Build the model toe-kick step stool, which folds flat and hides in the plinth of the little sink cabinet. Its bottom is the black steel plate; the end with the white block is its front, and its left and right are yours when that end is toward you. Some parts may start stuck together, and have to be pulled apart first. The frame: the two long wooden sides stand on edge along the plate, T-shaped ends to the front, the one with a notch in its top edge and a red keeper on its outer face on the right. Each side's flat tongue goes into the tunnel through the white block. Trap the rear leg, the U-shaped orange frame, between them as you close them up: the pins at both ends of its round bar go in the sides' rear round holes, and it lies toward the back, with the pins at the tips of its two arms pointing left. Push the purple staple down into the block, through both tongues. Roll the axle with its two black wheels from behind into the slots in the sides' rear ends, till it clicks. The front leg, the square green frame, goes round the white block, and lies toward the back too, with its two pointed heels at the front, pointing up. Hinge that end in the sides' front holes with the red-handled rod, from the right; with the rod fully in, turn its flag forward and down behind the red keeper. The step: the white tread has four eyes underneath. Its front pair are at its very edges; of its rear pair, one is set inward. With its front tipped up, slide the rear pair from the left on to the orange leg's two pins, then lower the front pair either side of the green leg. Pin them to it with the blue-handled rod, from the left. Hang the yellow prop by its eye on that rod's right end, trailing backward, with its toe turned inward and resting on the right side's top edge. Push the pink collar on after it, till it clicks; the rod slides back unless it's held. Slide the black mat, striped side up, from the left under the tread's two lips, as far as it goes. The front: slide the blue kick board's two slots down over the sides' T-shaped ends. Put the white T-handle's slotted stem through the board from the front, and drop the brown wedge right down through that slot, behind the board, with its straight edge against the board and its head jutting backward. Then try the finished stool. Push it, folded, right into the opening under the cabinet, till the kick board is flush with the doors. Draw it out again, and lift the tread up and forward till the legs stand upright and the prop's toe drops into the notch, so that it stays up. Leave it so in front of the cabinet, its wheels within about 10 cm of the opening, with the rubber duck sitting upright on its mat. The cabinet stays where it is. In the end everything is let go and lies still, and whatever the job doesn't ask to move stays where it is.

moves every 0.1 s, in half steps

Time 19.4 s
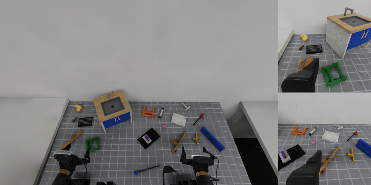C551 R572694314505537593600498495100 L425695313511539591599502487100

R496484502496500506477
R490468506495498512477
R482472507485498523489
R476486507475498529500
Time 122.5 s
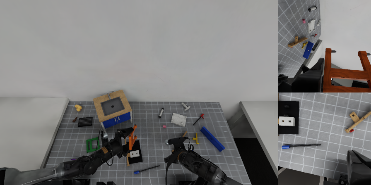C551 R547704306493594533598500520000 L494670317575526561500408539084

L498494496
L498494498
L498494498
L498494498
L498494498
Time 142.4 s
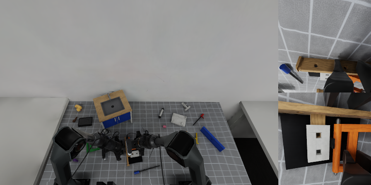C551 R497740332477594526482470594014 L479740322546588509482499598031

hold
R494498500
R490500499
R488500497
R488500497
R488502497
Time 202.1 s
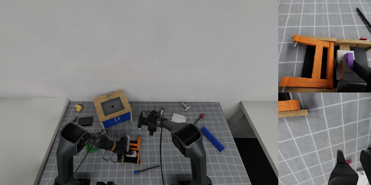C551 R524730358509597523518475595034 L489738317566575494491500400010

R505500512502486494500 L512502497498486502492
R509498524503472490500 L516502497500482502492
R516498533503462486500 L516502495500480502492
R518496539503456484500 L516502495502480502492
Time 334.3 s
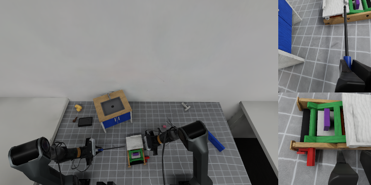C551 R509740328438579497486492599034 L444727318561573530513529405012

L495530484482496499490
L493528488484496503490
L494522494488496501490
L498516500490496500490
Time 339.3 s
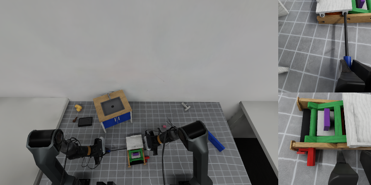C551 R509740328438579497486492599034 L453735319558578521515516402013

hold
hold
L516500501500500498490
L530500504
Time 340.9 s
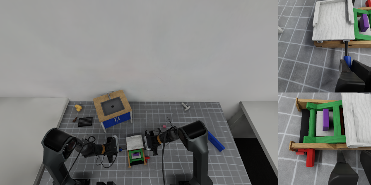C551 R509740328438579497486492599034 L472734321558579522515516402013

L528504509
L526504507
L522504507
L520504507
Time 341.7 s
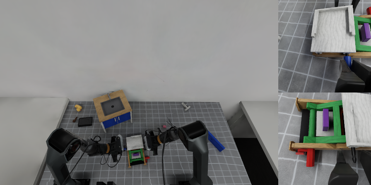C551 R509740328438579497486492599034 L478734322558579522515516402013

L506504504
L506504504
L504504504
L504504504
L504504504
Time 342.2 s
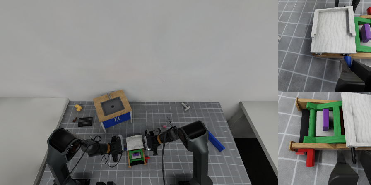C551 R509740328438579497486492599034 L478735322558579521514516402013

L502502504
hold
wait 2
L504500502
L510500503
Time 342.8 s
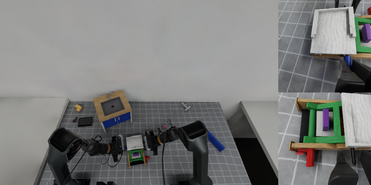C551 R509740328438579497486492599034 L479735322558579521514516402013

L508500504
L504500502
hold
hold
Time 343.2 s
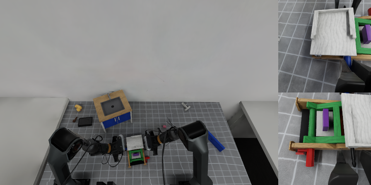C551 R509740328438579497486492599034 L479735322558579521514516402013

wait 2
R518496503504500500500
R538490506510500501500
R559480511518500499500
R573474514524502497500
R576478528528508491500
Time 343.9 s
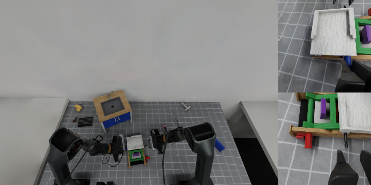C551 R518736331439579506486481597034 L480735323558579521514516402013

R576486540529514483500
R558496533521514483500
R564498531519516479500
R572498532519518477500
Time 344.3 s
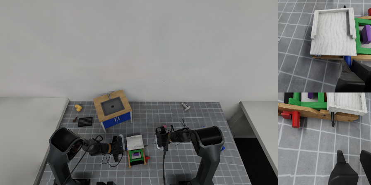C551 R528734337447582522490469594034 L480735323558579521514516402013

R565498527517516479500
R571500526515516475500
R577498526515518471500
R571500520511518475500
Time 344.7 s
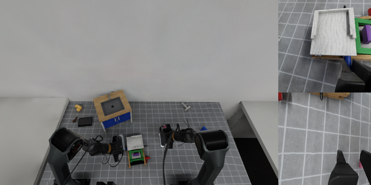C551 R539733343461585535493460591034 L480735323558579521514516402013

R577500520509518474500
R583500520508520470500
R577500516507518472500
R583498516502520470500
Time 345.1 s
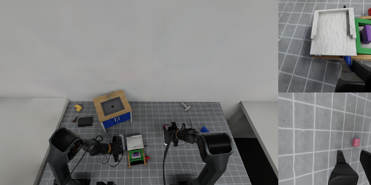C551 R550732347477588543495455589034 L480735323558579521514516402013

R587498516501522470500
R579496514501520472500
R583492510499520470500
R586490506495522470500
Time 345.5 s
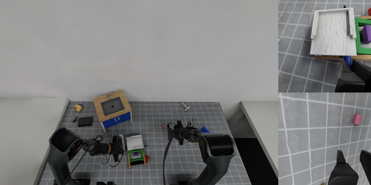C551 R563731350496590544497456590034 L480735323558579521514516402013

R576492502495520474500
R580492492489522475500
R585490484485524473500
R569492483485520477500
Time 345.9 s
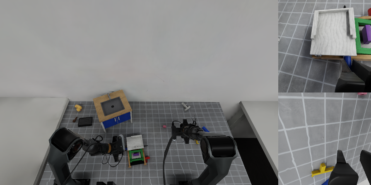C551 R575729350514591539500460592034 L480735323558579521514516402013

R565494475479520479500
R559494473477520483500
R557494471475518485500
R551500471473518489500
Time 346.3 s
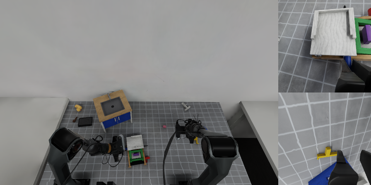C551 R584727347526593528506469595034 L480735323558579521514516402013

R541504474474514493500
R533508476474512497500
R527510477476510497500
R521510479480510499500
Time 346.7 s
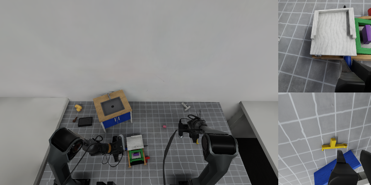C551 R589727345529594516511480597034 L480735323558579521514516402013

R519512481478508501500
R517512481474510505500
R517512479470510507500
R515512479472508507500
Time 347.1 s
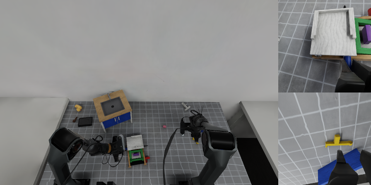C551 R592728344528596505516491598034 L480735323558579521514516402013

R509510482480506505500
R505510484486502503500
R501508486492502502500
R501508488494502500500
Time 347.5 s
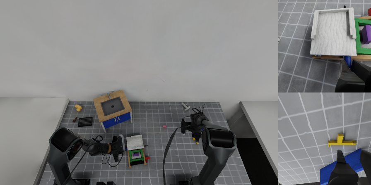C551 R593728343526596500517495598034 L480735323558579521514516402013

R501508490494502500500
R501508490494502500500
R501506490
R502504494
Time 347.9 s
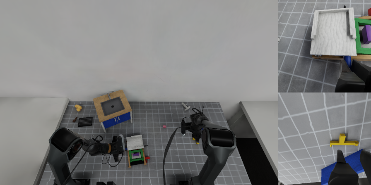C551 R593729342527596498518497598034 L480735323558579521514516402013

hold
hold
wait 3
R494522502
R492542502
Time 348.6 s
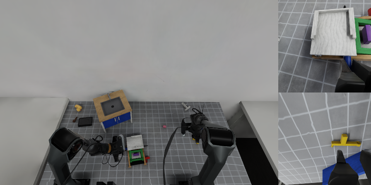C551 R593731341526596496519499598034 L480735323558579521514516402013

R490548506500500502500
R494544506
R498536506
R500532504
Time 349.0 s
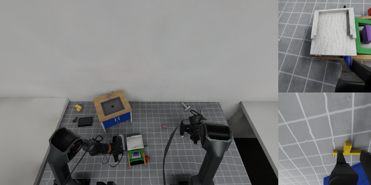C551 R593737341525597495520500598034 L480735323558579521514516402013

R500526502
R498518502
R500516502
R500518502
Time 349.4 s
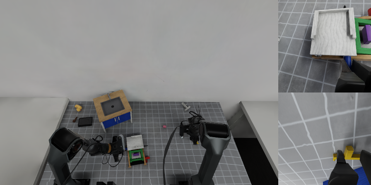C551 R593740342526597495520500598034 L480735323558579521514516402013

R502520500
R502520500
R502514500
R502508500
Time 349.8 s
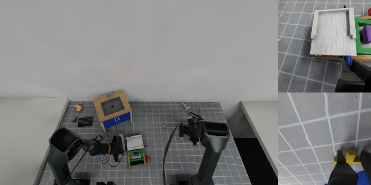C551 R593743342526597495519500598034 L480735323558579521514516402013

hold
hold
hold
hold
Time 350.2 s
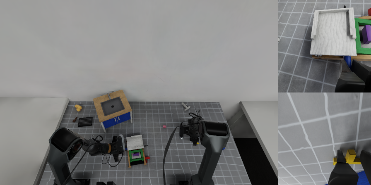C551 R593743342526597496519500598034 L480735323558579521514516402013

hold
hold
R500500500500500500465
R500500500500500500465
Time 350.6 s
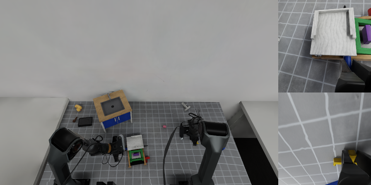C551 R593743342526597496518499598015 L480735323558579521514516402013

R500500500500500500481
R500500500500500500489
R500500500500500500489
R500500500500500500489
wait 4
R496472500500504500490
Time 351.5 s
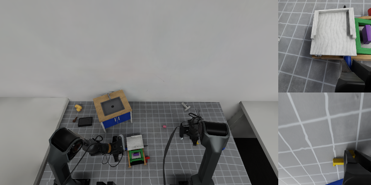C551 R593743342526597496518499598011 L480735323558579521514516402013

R494446500502508502490
R480448505506522504490
R468462508510534505490
R463480512512544507490
